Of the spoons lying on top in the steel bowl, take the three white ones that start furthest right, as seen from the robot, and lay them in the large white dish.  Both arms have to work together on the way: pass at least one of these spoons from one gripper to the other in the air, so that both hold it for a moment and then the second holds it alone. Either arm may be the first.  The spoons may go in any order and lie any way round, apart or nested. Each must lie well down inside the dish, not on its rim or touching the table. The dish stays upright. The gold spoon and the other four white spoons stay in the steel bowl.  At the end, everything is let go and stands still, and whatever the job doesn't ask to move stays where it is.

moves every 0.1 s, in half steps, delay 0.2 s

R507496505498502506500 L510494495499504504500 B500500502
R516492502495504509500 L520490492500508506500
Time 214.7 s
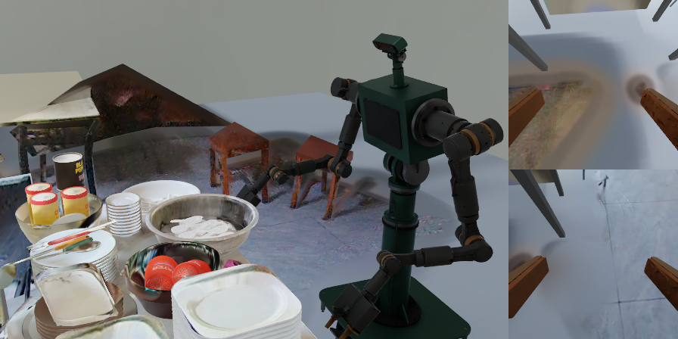C520 R474764801437576481470499595072e594713847 L561771606436574478467500595072e685713640 E500538

R541472523483506519500e571498557 L541472487502516511500
R564452542472508530500e617492578 L558454480505522515500
R571434555473500522500 L569436478508522513500
R569424561471492511500 L571420481512522513500
R560408564475486504500e536428666 L567416484514522507500
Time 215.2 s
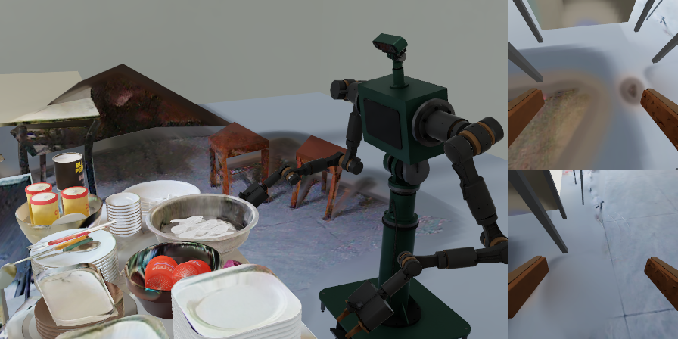C520 R484754809424559472473510596072e607708863 L572759602424565492483493598072e701703623 E500538

R553400564482480498500e501400685 L562414486512520502500
R552402563489478490500 L550410491514516497500
R547392559494478487500 L544408490513514492500
R547392559498480482500 L529414496509512482500
R547386557501482479500 L514418497503512474500
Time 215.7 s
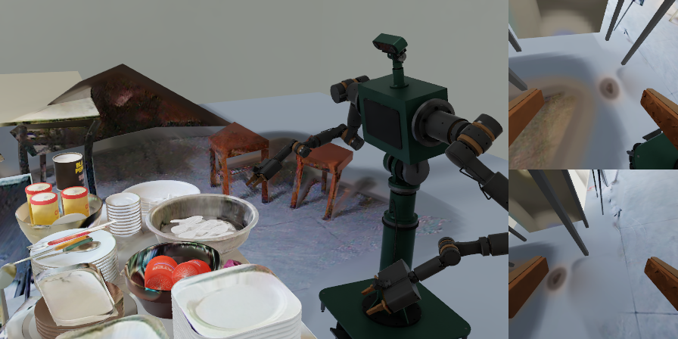C520 R497726826433555450459528587072e610679902 L586732600422561515501478598072e714672589 E500538

R544386548507484479500 L488416509498512470500
R544392542513486477500 L465410521495510466500
R539386521514490473500 L457410537498506471495
R538382501515490471500 L452406549496504477495
R520396469511492476500 L457414555495500483492
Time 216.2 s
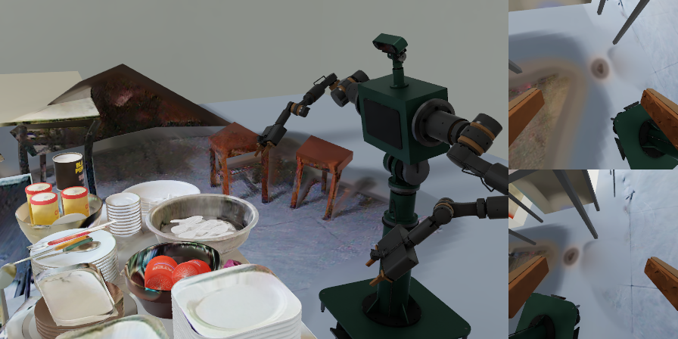C520 R507694839453571448456532584072e596627925 L583710605444580522502475597070e696637567 E500538

R505406438506494479500 L461422560497498486494
R496424418504494482495 L464424572496496488491
R486436404503496486495 L464422578493494491492
R483452392506498489495 L466428583492492493490
R480460383507502492500 L467434588491488495492
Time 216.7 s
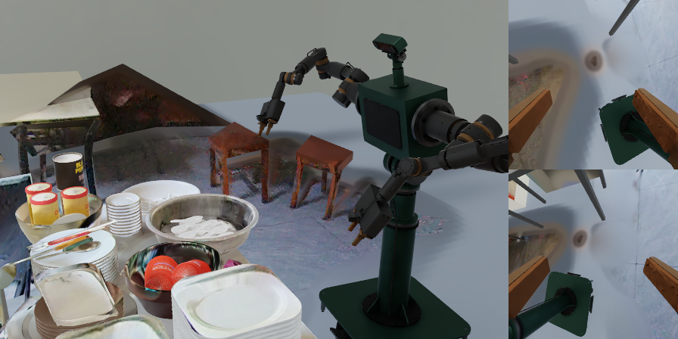C520 R509670823470582450458535584069e576596917 L573689625455588519496477597057e660597567 E500538

R484472379512506491500 L471444581491488497490
R484480378513508494500 L475452576491490497492
R487486374517510495500 L474454580490488499491
R487492370520514497500 L473454588487486500493
R489496369526518499495 L470456596485484501492
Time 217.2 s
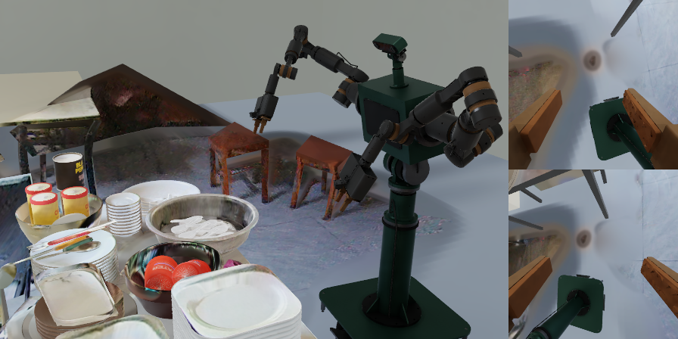C520 R502661791471588462468529590067e551570883 L566675648458591508483484597041e636567594 E500538

R491502370530520500495 L467456603483484500494
R493504383527520501500 L477468589483486500495
R500508394527520501500 L478474579485488501500
R504508429519512500500 L485482554491492501500
R503508463511506500500 L490490533496494501500
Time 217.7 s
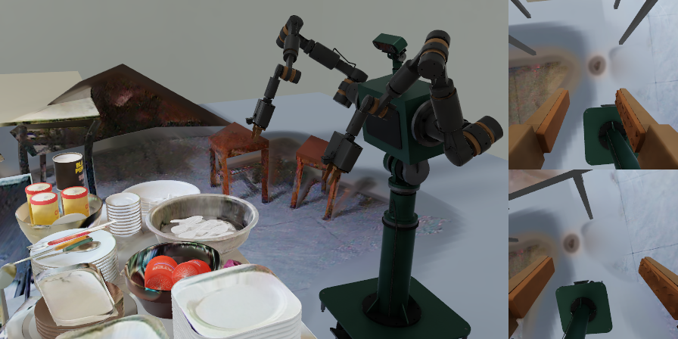C520 R498660759466594492488504599063e540558838 L559666672459591488469498595033e624552629 E500538

R505506487 L495494515
R503506497 L496496505
R501506503 L498496499
R503506503 L498496499
R503506503 L498496499
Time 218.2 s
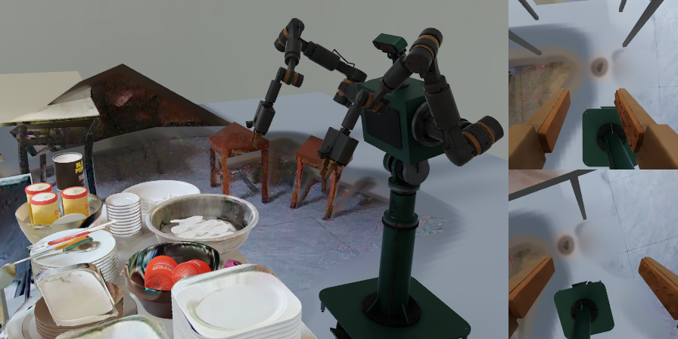C520 R499660753465594497490500600063e540559823 L558665676459590485467500594032e622551638 E500538

R501506504
R501504503
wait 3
B505501500
B510502500
B515502500
B518503500
B519504500
B519504500
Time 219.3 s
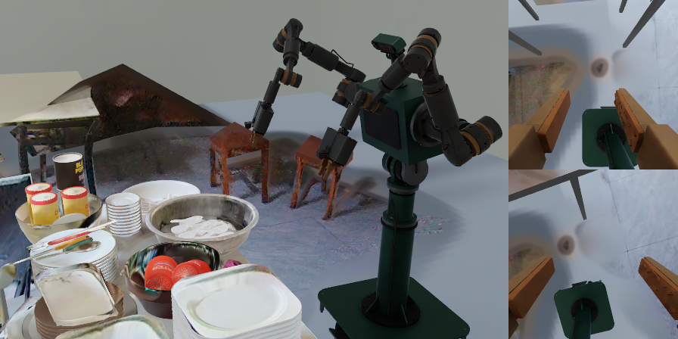C520 R497660752466594497491500600063e537560822 L556665674459590485467500594032e620551636 E500538

B519504500
B519504500
B519504500
B519504500
B519504500
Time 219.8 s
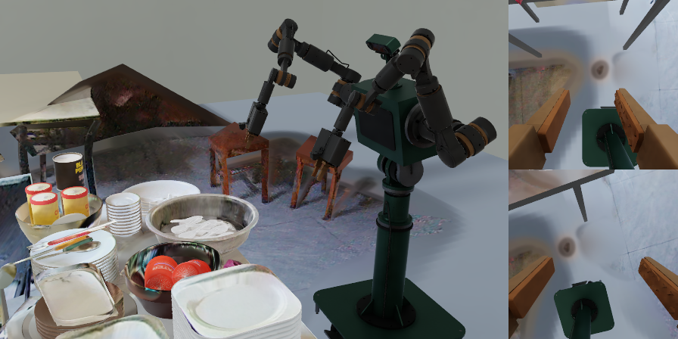C520 R491660749466594497491500600063e532560819 L550665671459590485467500594032e614551633 E500538

B519504500
B519504500
B519504500
B519504500
B519504500
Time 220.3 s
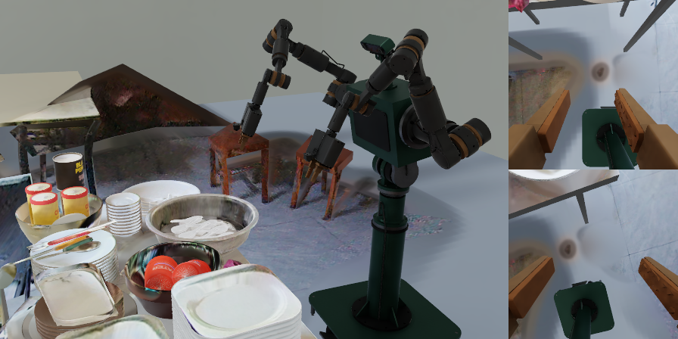C520 R486660746466594497491500600063e526560816 L545665668459590485467500594032e609551630 E500538

B519504500
B519504500
B519504500
B519503500
B519503500
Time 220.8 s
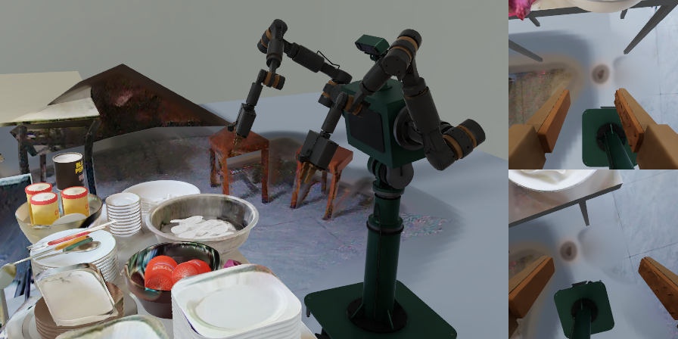C520 R480660743466594497491500600063e521560813 L540665665459590485467500594032e603551627 E500538

B519504500
B519504500
B519504500
B519504500
B519504500
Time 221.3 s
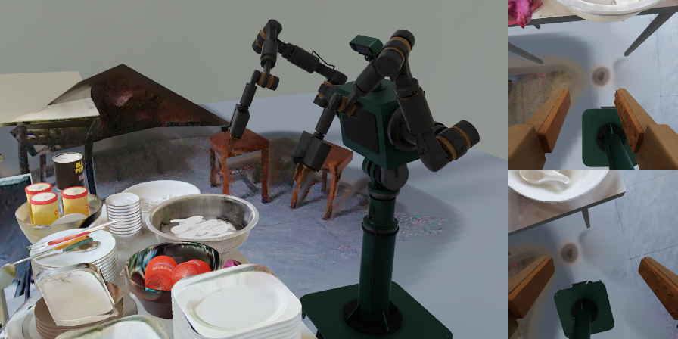C520 R475660740466594497491500600063e515560810 L534665662459590485467500594032e598551624 E500538

B519504500
B519504500
B519504500
B519504500
B519504500
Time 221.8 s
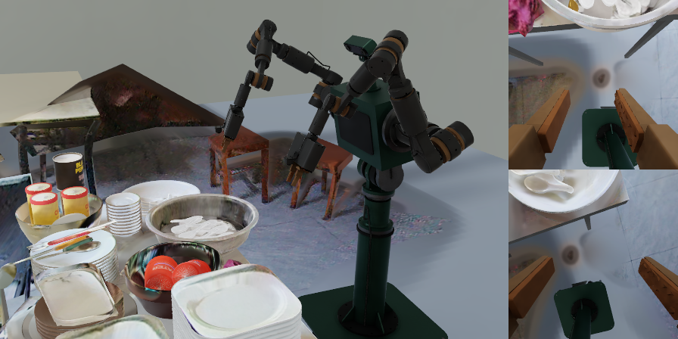C520 R469660737466594497491500600063e510560807 L529665659459590485467500594032e592551621 E500538

B519504500
B519504500
B518504500
B518504500
B519504500
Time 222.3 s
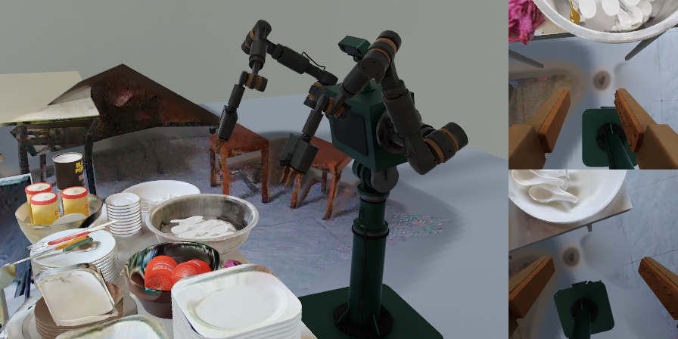C520 R464660734466594497491500600063e504560804 L523665656459590485467500594032e587551618 E500538

B519504500
B519504500
B519504500
B519504500
B519504500
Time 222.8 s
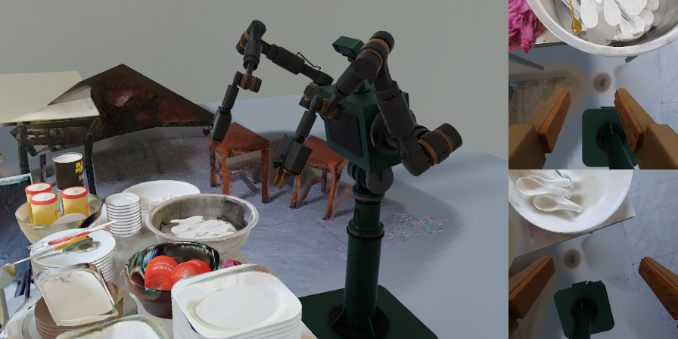C520 R458660731466594497491500600063e499560801 L518665653459590485467500594032e581551615 E500538

B519504500
B519503500
B519503500
B519504500
B519504500
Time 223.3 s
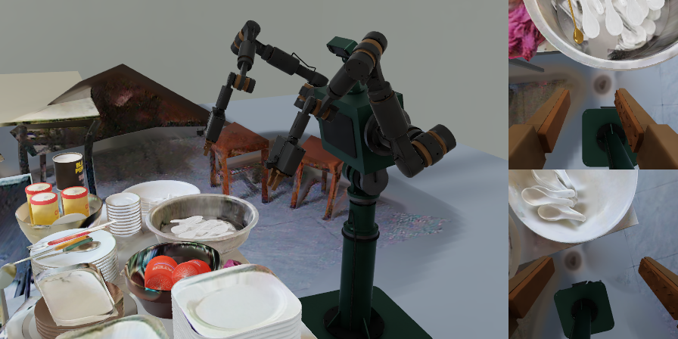C520 R453660728466594497491500600063e494560798 L512665650459590485467500594032e576551612 E500538

B519504500
B519504500
B519504500
B519504500
B519504500
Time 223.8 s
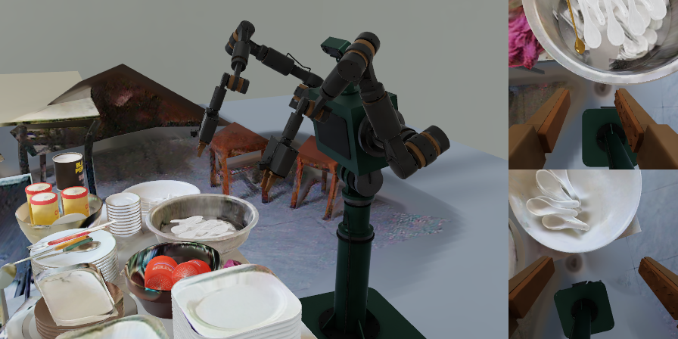C520 R447660725466594497491500600063e488560795 L507665647459590485467500594032e571551609 E500538

B519504500
B519504500
B519504500
B519504500
B519504500
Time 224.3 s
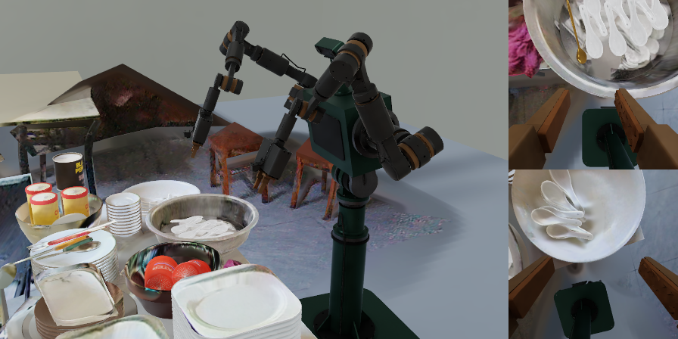C520 R442660722466594497491500600063e483560792 L501665644459590485467500594032e565551606 E500538

B519504500
B519504500
B519504500
B519504500
B519504500
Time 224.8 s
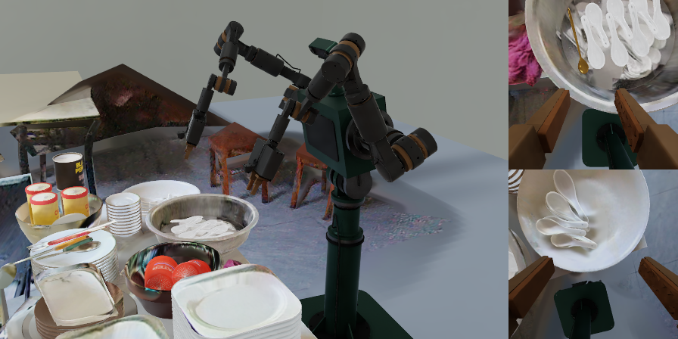C520 R437660719466594497491500600063e477560789 L496665641459590485467500594032e560551603 E500538

B519504500
B519504500
B519503500
B519503500
B519504500
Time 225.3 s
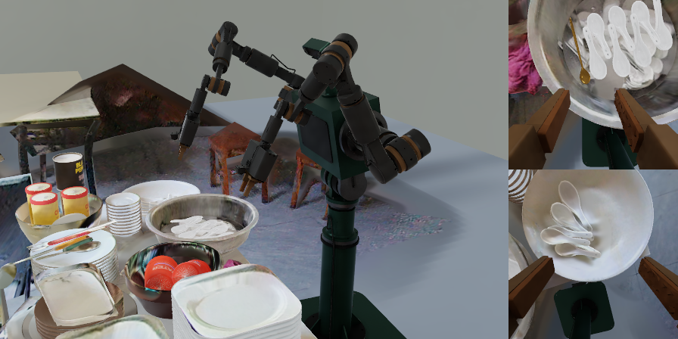C520 R431660716466594497491500600063e472560785 L490665638459590485467500594032e554551600 E500538

B519504500
B519504500
B514503500
B509502500
hold
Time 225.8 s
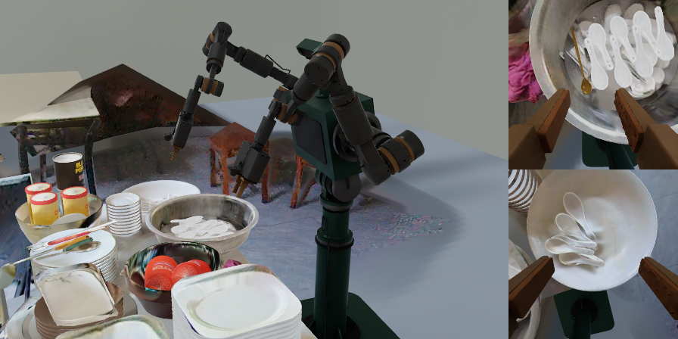C520 R426660713466594497491500600063e467560783 L485665635459590485467500594032e549551597 E500538

hold
hold
hold
L487498512500496500500
L473500522500494500500
L446502544501490498500
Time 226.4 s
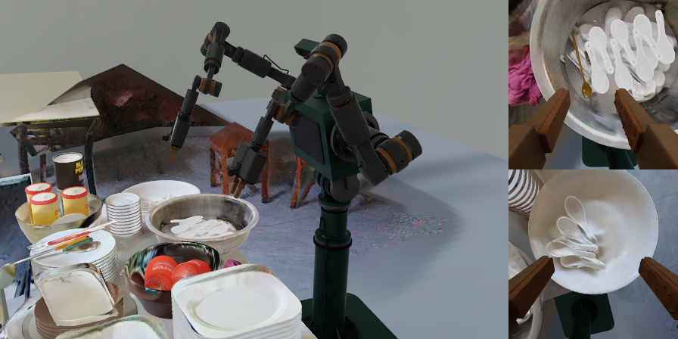C520 R425660712466594497491500600063e465560782 L483664635459590485465500594032e546553599 E500538

L429504561501486496500
L415512575503482497500
L405516580503480497500
L415540575501482496500
L425558566501480496500
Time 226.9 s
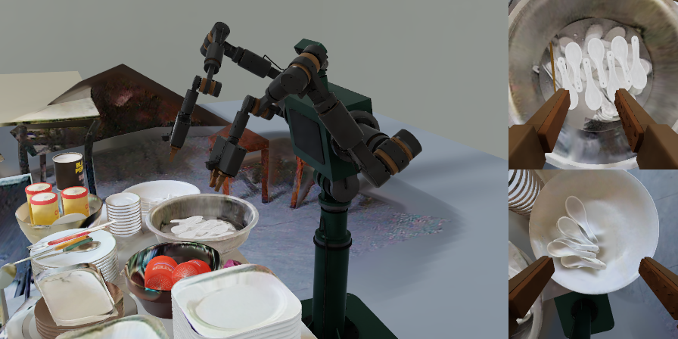C520 R425660712466594497490500600063e465560782 L462665651464591480451499587032e534563612 E500538

L458568540501484496500
L489574519501488496500
L496554505501490498500
L499534502
L500516500
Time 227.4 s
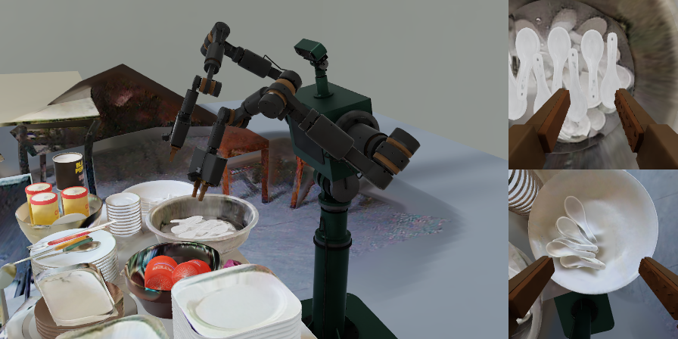C520 R425660712466594497491500600063e465560782 L453682661470593477439500579032e522580627 E500538

L503504499
L500500500
hold
L502512501
L502524501
L502536501
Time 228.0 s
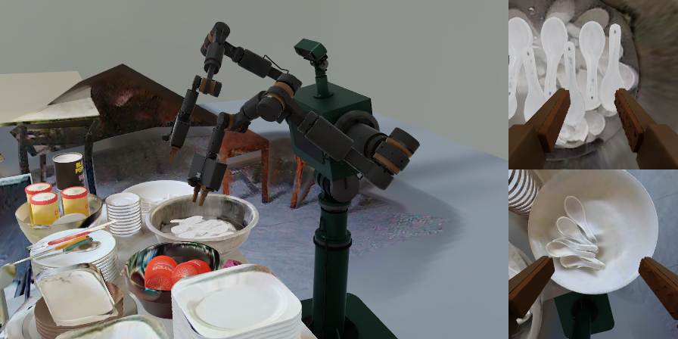C520 R425660712466594497491500600063e465560782 L452683661470592477438500579032e520583628 E500538

L504546501501498498500
L504544499
L502536501
L500528500
L500522500
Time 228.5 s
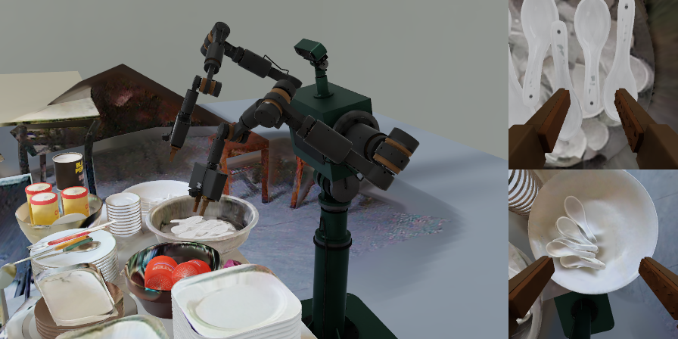C520 R425660712466594497491500600063e465560782 L453694661471593477438500578032e518587629 E500538

L501516498
L503510499
L502504501500500500476
L500502500500500500476
L498500499500500500485
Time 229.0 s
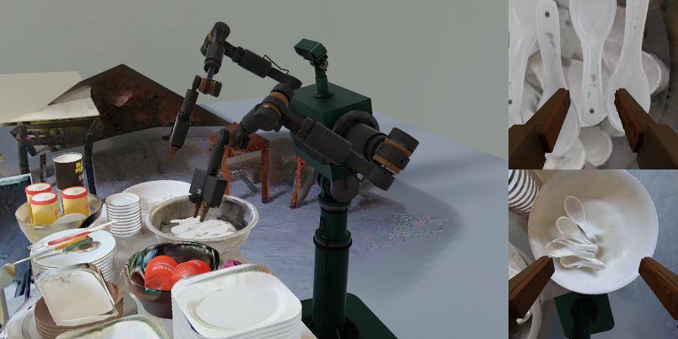C520 R425660712466594497491500600063e465560782 L453698661471593477438500578023e518589630 E500538

L500500500500500500494
L500500500500500500494
L500500500500500500494
R502498494500502500500 L500496500
R505496491498504499500 L500492500
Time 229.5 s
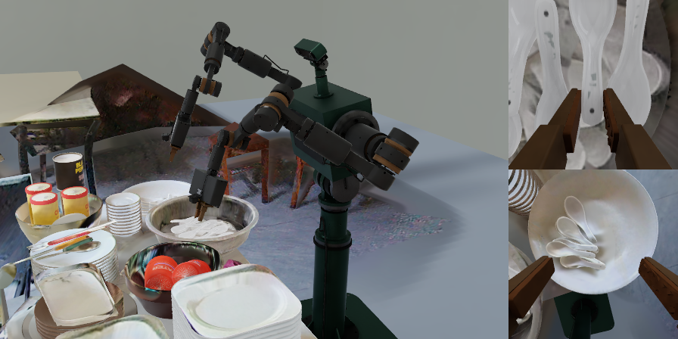C520 R425660712466594497491500600063e466560782 L453698661471593477438500578014e518589630 E500538

R511494483498508495500 L499486502
R513494475498514493500 L500482500
R520494463498516493500 L500476500
R524492456499518491500 L500470500
R527492448497520490500 L500464500499512502490
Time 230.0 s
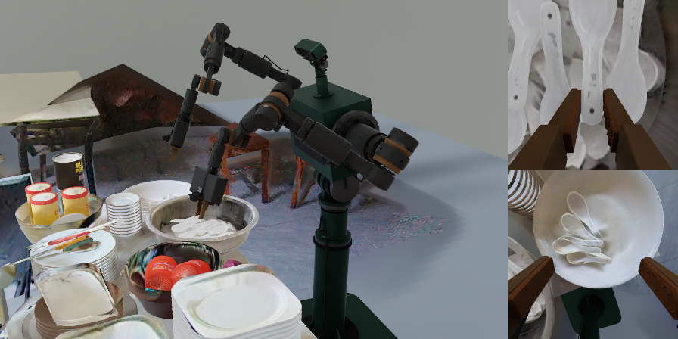C520 R428659707470595499501502600063e466561777 L454695661471593477438501579014e518587628 E500538

R530494441495522490500 L497456501501522503490
R532496439496524488500 L501450503501534503490
R532498439496526488500 L502448501501546504490
R532500441496526488500 L506450502501554504490
R531502443497526486500e521514442 L509452503500562506490
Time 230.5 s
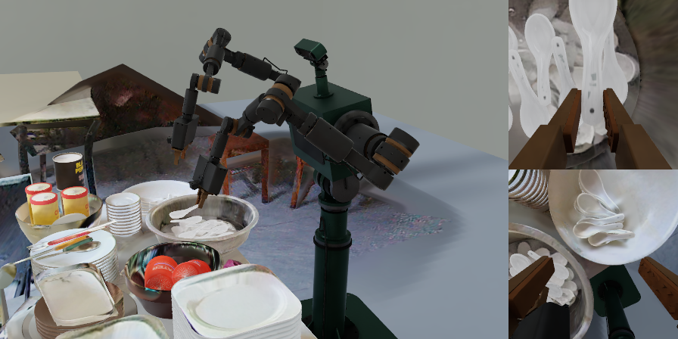C520 R436658693481598501525504597063e467565763 L454683662464592486461499592014e521580619 E500538

R526504452496524488500e523512449 L513460505500564506490
R519502458497524490500 L518466504501566504490
R521506465498522489500 L519478505501564504490
R518506468497520490500 L521486507501560504490
R513508475498516493500 L519492507501552503490
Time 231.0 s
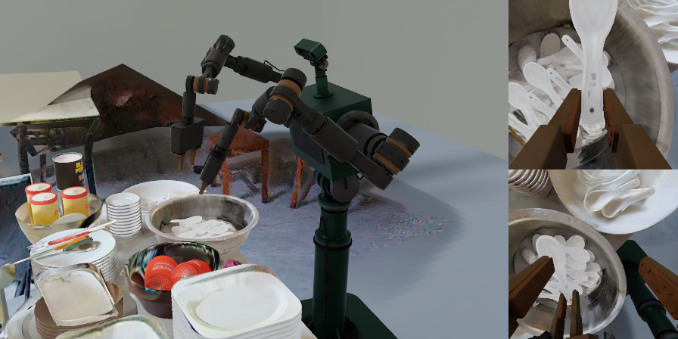C520 R443659680493600501547502588063e471570751 L457673664458590511523499597014e524575598 E500538

R511508481498514493500 L515494505503544503490
R508506490498510495500e514500484 L511498504501530503490
R504506495499504497500e515494488 L508500503500520500490
L504500501500510500490
hold
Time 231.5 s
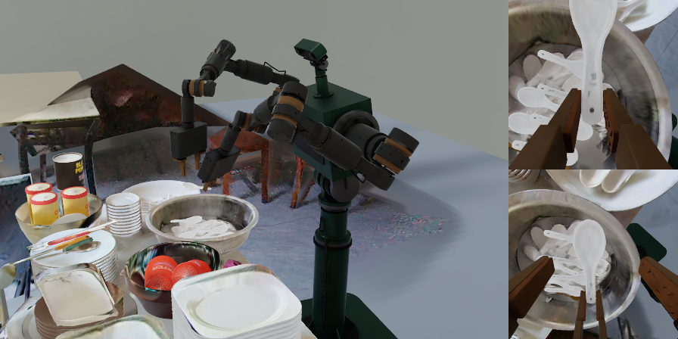C520 R446661676499600500557501582063e472573746 L462672666463589526558500581014e524580585 E500538

hold
hold
R500514500501502498500
R501530503
R502542505501502496500
R502548505503504497500
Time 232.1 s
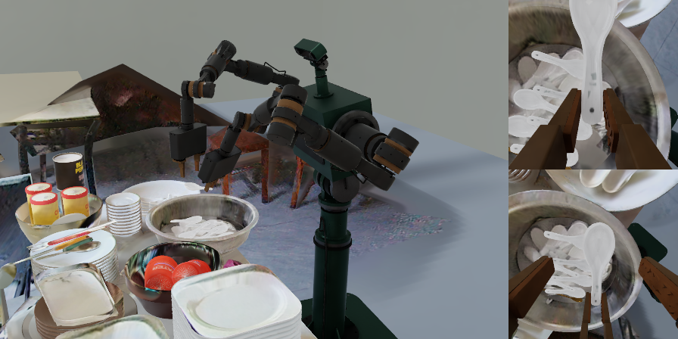C520 R446664676500600500558500582063e471574745 L462672666463589527558500581014e523581584 E500538

R503542503503502499494
R503532503501500498494
R501520503500500500492
R499514502500500500494
R500506500500500500475
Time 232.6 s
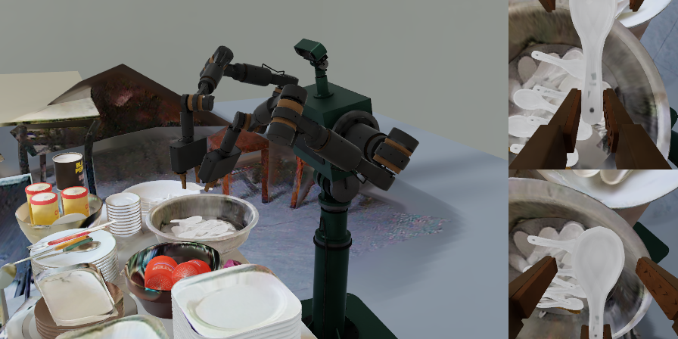C520 R447674676502600501559498581056e469578744 L462672666463589527558500581014e523581584 E500538

R500500500500500500476
R500498500500500500485
R500500500500502500493
R500500500500502500493
R500500500500500500493
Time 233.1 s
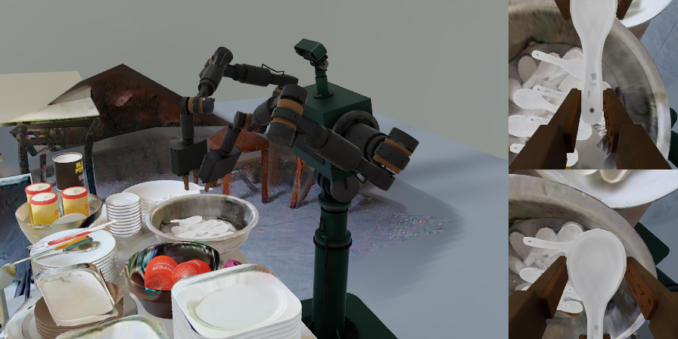C520 R447675676502600501559498581038e469578744 L462672666463589527558499581014e523581584 E500538

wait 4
L500498500500500500523
L500498500500500500523
L500498500500500500516
L500498500500500500505
L506486494
L514474486500498500500
R490498509 L528460459500494500500
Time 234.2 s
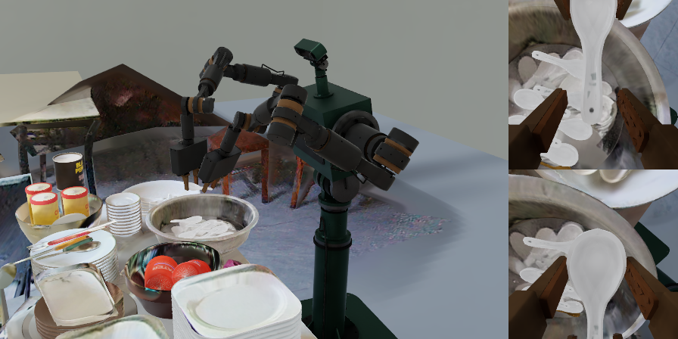C520 R447675676502600501559498581038e469578744 L462671665463589527558500581036e526580581 E500538

R478498520 L543450435500490500500
R454500539500496500490 L549454411501488503500
R435500555502490501490 L552466396501488503500
R422502570504478501490 L551478393500488500500
R415504576504466499490 L547486398500488500500
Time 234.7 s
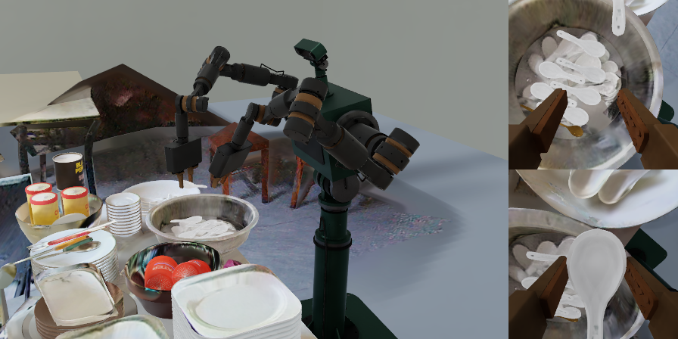C520 R437675684502600502556498583038e464579750 L474661646461589524552499586036e537575566 E500538

R410510578506456500490 L540490412502490501500
R413514575508450501490 L530494428502490501500
R415520576509444499490 L519498452500492500500
R413526575509440499490 L513498469
R428540565508444501490 L507498486
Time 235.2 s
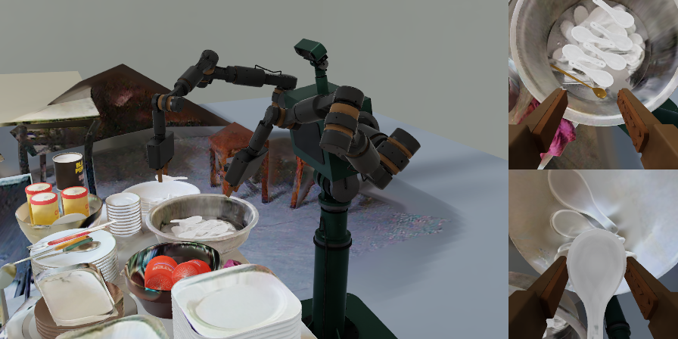C520 R414678705498600509512491599038e454585760 L484660625459589521544499590036e553576549 E500538

R436554560508444501490 L502498494
R455564541509450499490
R474570525508458501490
R486564514506470500490
R495558507503482499490
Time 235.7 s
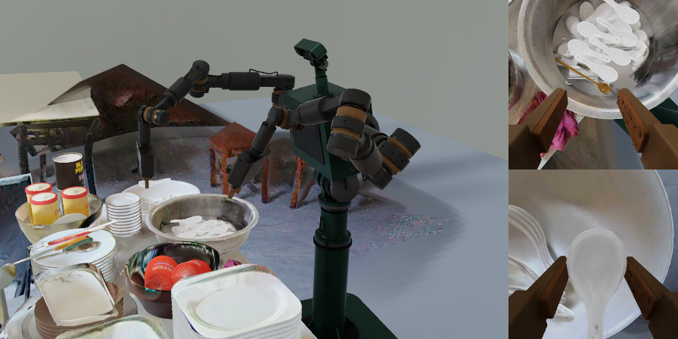C520 R398693718491598515463483591038e448595766 L485660623459589520543499590036e555576547 E500538

R499550502500492500490
R501538503
R501526503
R501516503
R500508500
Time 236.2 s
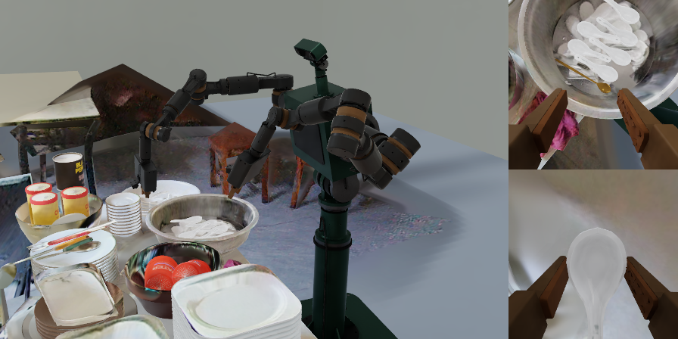C520 R398705719490598515455482588038e446602765 L485660623459589520543499590036e555576547 E500538

hold
hold
hold
R500498500500500500514
R500498500500500500512
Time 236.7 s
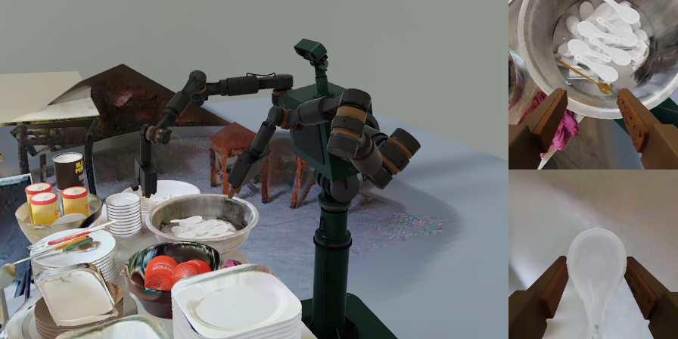C520 R398706719490598515456482588038e445603765 L485660623459589520543499590036e555576547 E500538

R500498500500500500507
hold
R501484498
R502468494
R507438481
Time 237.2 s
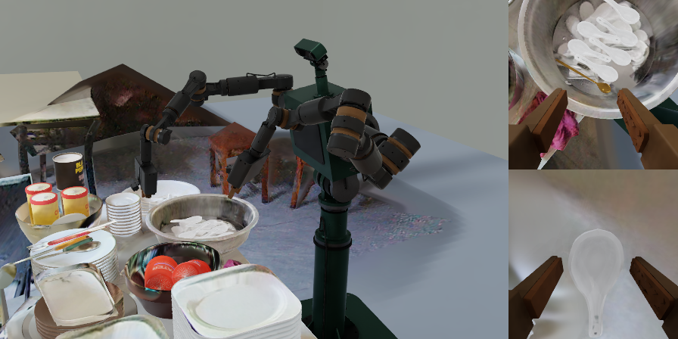C520 R398705719491598516456482588050e446601765 L485660623459589520543499590036e555576547 E500538

R513414471
R529414443497498503500
R542428419494496504500
R553448406490492503494
R558464398488490504494
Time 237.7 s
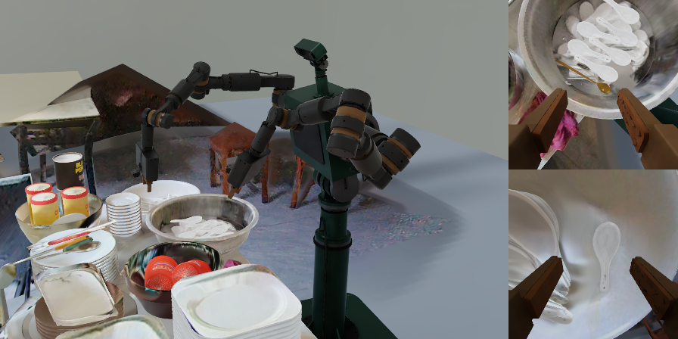C520 R404686708489598514455483588050e451594760 L484660623459589520543499590036e555576547 E500538

R559476396487488506492
R559482394485486507494
R561488395483486507492e540478455
R559492396483486507493e540484453
R555496401487488508494
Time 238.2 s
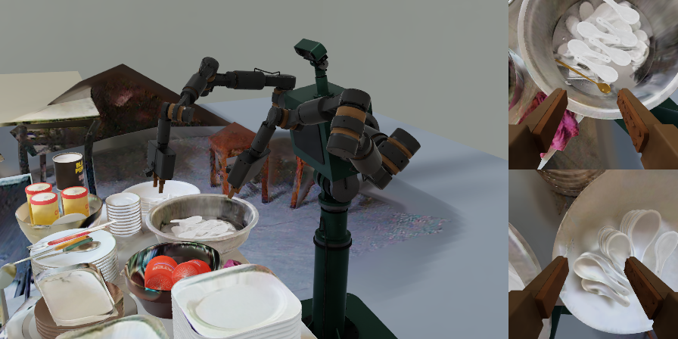C520 R420680679484599498446493584038e459589749 L484660623459589520543499590036e555576547 E500538

R554502409487490506495
R546508425488490504500
R535514443490492503500
R520518469495496502500
R508518488
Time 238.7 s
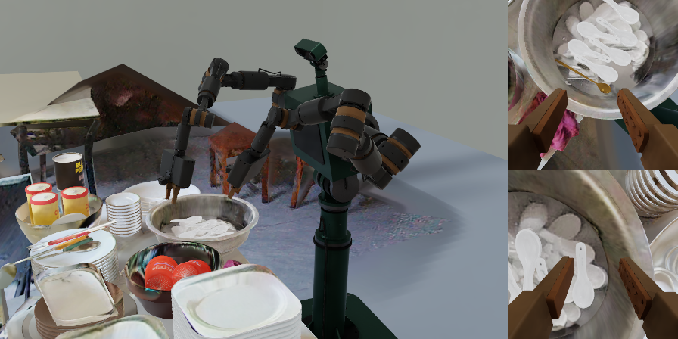C520 R432681657479596484439500579033e466588740 L484660623459589520543499590036e555576547 E500538

R501510496
hold
hold
hold
R500510500
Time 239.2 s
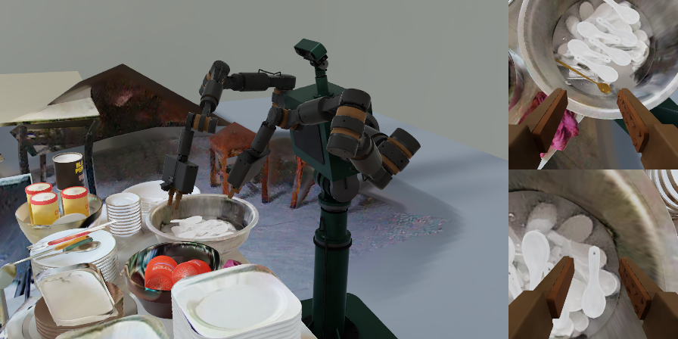C520 R433684655479596483438500579033e467590737 L484660623459589520543499590036e555576547 E500538

R500522500
R502536501
R502542501
R502540501
R500534500
R500528500
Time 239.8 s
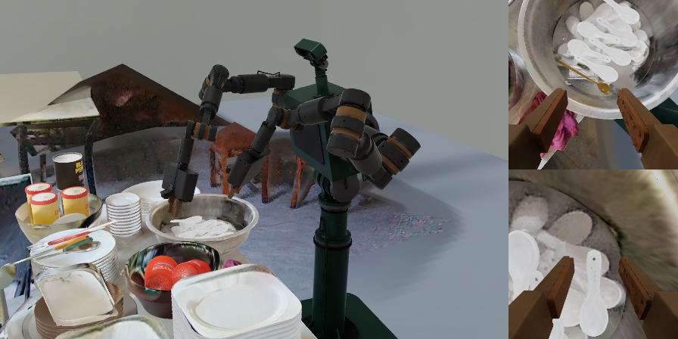C520 R433692655478596483438500579033e466594736 L484660623459589520543499590036e555576547 E500538

R502522501
R502516501
R500510500
R500504500499500502476
R500500500499500502476
